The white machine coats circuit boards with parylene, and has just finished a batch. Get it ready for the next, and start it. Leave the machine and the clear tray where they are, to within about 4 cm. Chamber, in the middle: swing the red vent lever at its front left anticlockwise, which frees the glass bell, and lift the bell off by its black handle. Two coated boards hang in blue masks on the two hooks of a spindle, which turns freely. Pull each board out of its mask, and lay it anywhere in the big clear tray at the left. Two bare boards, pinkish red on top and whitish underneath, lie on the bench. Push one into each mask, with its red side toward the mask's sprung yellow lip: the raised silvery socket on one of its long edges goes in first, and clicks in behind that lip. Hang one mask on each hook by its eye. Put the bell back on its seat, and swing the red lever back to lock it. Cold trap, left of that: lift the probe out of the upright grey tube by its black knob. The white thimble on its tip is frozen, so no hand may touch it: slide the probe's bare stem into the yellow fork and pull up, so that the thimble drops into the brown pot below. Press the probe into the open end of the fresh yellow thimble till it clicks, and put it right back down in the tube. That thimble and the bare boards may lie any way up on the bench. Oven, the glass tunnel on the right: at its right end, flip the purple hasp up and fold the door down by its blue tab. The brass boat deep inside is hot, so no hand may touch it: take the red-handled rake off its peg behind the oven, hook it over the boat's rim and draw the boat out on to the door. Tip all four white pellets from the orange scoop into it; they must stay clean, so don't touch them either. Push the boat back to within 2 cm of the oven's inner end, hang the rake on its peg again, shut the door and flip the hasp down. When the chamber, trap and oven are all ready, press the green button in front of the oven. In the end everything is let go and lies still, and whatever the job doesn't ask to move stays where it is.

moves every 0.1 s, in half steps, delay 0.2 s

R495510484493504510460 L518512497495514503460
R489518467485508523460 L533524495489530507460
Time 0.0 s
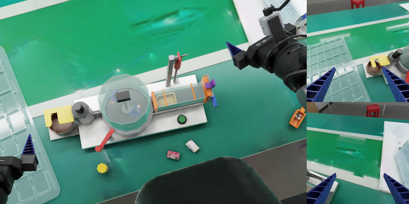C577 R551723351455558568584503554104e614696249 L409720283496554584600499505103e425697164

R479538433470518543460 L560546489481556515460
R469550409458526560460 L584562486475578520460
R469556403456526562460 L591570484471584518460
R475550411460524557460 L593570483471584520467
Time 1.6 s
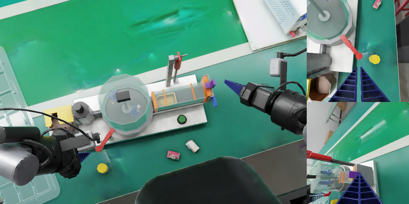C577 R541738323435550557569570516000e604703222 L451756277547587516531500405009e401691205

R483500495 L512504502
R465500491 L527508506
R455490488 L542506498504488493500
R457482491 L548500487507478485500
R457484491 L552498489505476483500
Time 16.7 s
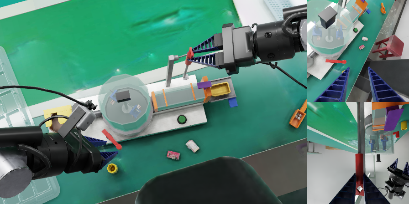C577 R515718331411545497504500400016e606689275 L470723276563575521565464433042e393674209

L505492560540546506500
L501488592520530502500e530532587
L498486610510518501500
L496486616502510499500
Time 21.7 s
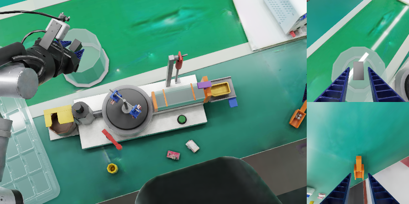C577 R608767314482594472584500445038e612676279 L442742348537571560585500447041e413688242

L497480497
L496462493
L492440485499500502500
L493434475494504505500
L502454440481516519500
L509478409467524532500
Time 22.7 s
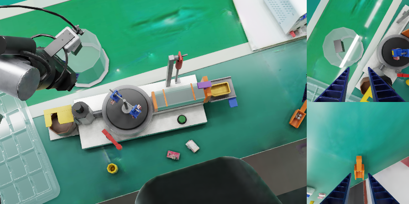C577 R608767314482594472584500445038e612676279 L442731324525592530571504430041e407675244

L510498428473520525500
L509498457485512514500
L501498482493504508500e498474508
L504500495e494476505
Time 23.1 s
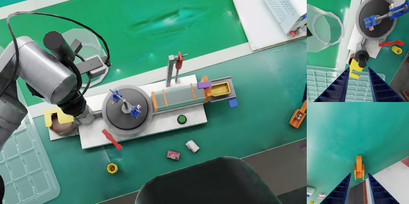C577 R608767314482594472584500445038e612676279 L445730305505600504556501417041e410670251

L494500500
hold
hold
hold
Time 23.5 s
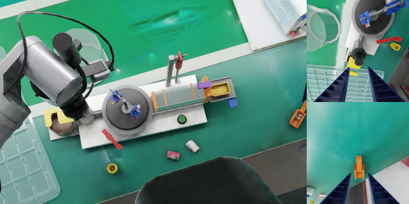C577 R608767314482594472584500445038e612676279 L445730303502600502554501416041e410667252

R499518502 L500514500
R499536502 L500528500
R502542501 L501546498
R504538501 L501554498e497502497
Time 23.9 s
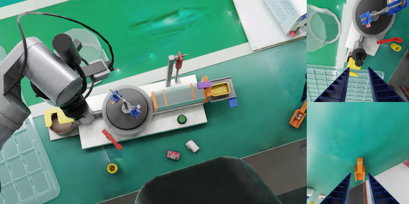C577 R607770314482594472584501446038e610677280 L445731304502600503555501416041e410668251

R504520501499502498462 L501546498e496494499
R504504499499502498462 L494532500
R502478501496502501477 L498516499500498500460
R500456500493502504490 L501506498500500500460
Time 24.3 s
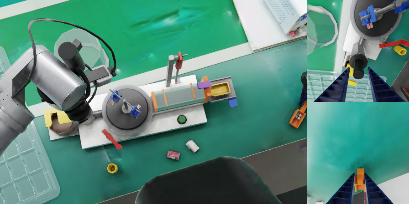C577 R607776314482594472584500445018e606680283 L445741303503600502555501416041e410669251

R481438509495522503490 L502478501500500500474
R459432512498540501490 L501454502500500500480
R444438512500542500490 L500412506502500499480e489442507
R435444514502546499490 L499386504502500499480e489424507
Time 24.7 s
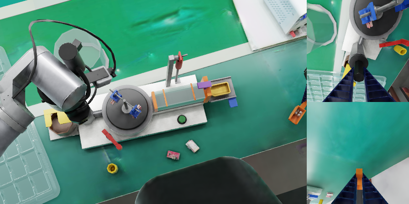C577 R604766315476593471576499435012e609677282 L445739303502600501555500416021e409668251

R428464516503540497490 L497390503
R426482515504536493490 L498404501
R420490515505534491490 L485444468
R420492515503532490490 L471480439e454460446
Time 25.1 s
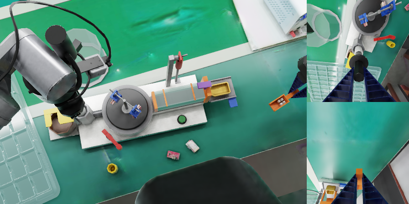C577 R589757318470594482549499413012e618672274 L445719303503600502555500416021e407656251

R418492517504532493490 L462520432e450472437
R418494517505532491490 L459540442
R425494513503528490490 L457576457
R429494512505524491490 L455600476
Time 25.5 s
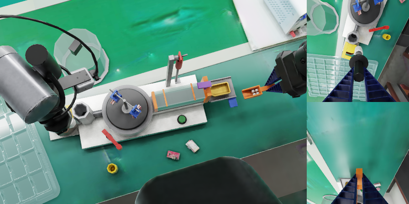C577 R572755323473596492523499403012e619671272 L439717292503600503555501417021e400650242

R460486507505512476490 L464586489
R484476499503500463490 L473558500
R489472503504496459490 L482528526
R489474501505496458490 L488510538
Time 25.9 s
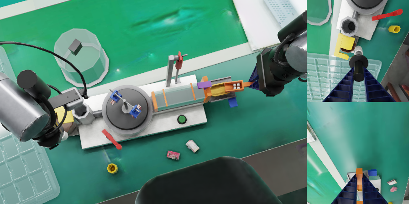C577 R562753324487599498507499400012e615672277 L431733288503600503555500417021e396655235

R490478499504498466490 L489500549
R487482500504498474490 L487498548
R491486501502498473490 L492480533
R491486501502498473490e454486540 L497462518
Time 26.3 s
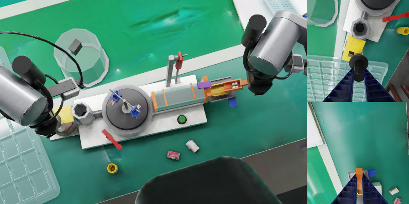C577 R560748324514599501508500400012e606672287 L428736295503600502555500417021e398657239

R493488502504500474490e454478540 L499450510
R496488501504500474490 L498440508
R493490502501498475490 L499438504
R493488502502500473490 L499442502
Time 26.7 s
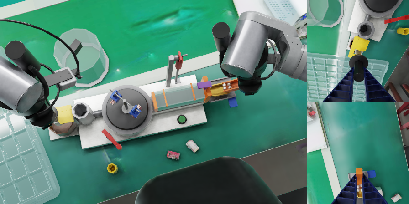C577 R558746324533594503508500400012e596671295 L427728298503600502556500417021e399655241

R493490502503500476490e447478530 L511466472
R494492505502500480490e452466527 L521488444
R501494504502500488490 L556514427
R503496505 L584526425
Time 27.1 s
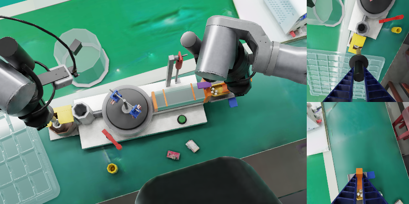C577 R556744324548588504509499400012e586670300 L429719294503600502556500417021e398651239

R504498501 L606536426
R503498503e497468510 L616542429
R503498503e495460511 L613544432
R508496507 L602542433
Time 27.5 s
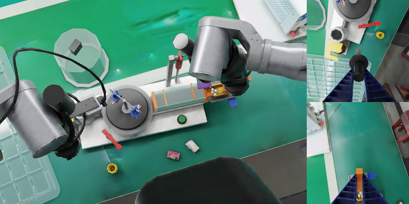C577 R556744324550586504509499400012e583667302 L447725279503600503557501418021e398653238

R505498504 L568532450
R503500503 L540522466
R503500503e496476505 L515512486
R504498501e496476505 L506504494e504492507
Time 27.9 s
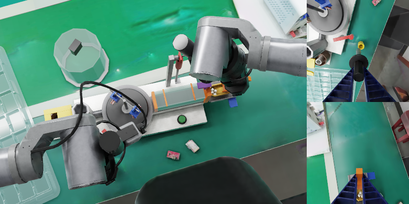C577 R556743324551586504509499400012e582662303 L464733268503600503555500417021e404660247

R508494507 Le501488504
R505498504
R504500501
R504500501
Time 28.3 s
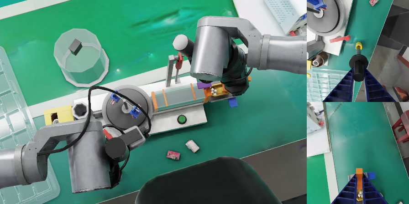C577 R556743324551586504509499400012e582660303 L466734266503600502555500416021e405660248

R503498503
R503498503
R503498503
R504498501
R504500501
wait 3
R510506503500502513490 L500516500
R516510503498500527490 L499532498
R531520501495500551490 L499542496
R537530501495500572490 L501542498
R564528497492494569490 L501540498
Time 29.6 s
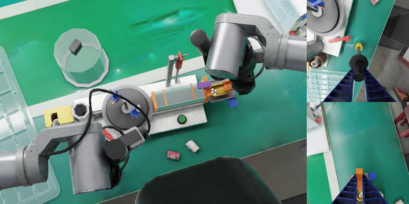C577 R558746325536593503510500400012e592657299 L465738266503600503555501417021e404662247

R566526489489486557490 L501540498
R552516499495494530490 L502524499
R562514494495484515490 L501520496
R554508489495472515490 L502514501
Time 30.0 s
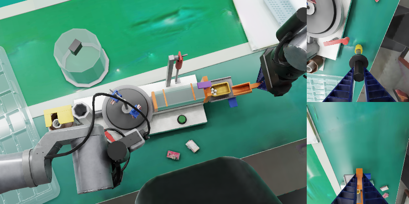C577 R569751323492600497518498402012e615650283 L465745266503600503556501417021e405667246

R581514487494472513490 L501518496
R564510490495472515490 L502512501
R583522488494468513490 L501516498
R560518489496472511490 L502512501
